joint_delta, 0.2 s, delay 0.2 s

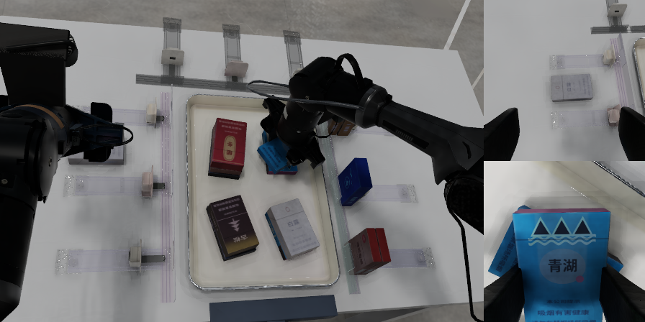R joints 37 128 -98 -7 64 97, 372 -61 33, 5 -7 -100, -85 -52 0, 50. L joints -3 58 -52 -1 48 0, 279 284 259, 63 -3 -77, -4 -100 0, 72. Camera -8 199 719, 45 -23 -87, -9 -97 21

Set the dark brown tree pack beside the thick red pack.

R500499497500503500528 L500500500500500500499
